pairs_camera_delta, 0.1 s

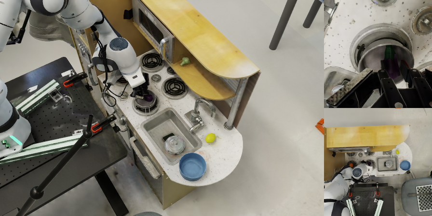R -81 -61 1511, 25 53 81, 37 -83 42, 31. Camera 1363, 0 -54 -84

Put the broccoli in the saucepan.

position x=-2 y=-32 z=-63 rotation rx=+0.0 ry=-3.7 rz=-0.3 grip=+9
